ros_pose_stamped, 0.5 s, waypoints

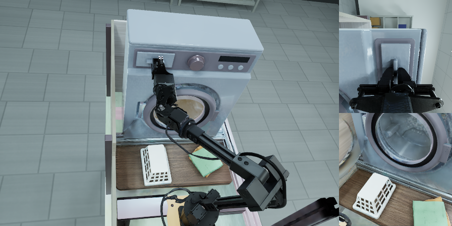R 322 126 426, 100 -1 0, 0 0 100, 7. Camera -201 250 915, 58 -22 -79, -13 -98 18
pose: {position: {x: 0.3219, y: 0.1255, z: 0.4258}, orientation: {x: 0.503, y: 0.498, z: 0.496, w: 0.502}}
gripper: {position: 0.0069}

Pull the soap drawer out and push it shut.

pose: {position: {x: 0.2846, y: 0.1271, z: 0.4280}, orientation: {x: 0.496, y: 0.496, z: 0.502, w: 0.506}}
gripper: {position: 0.0000}
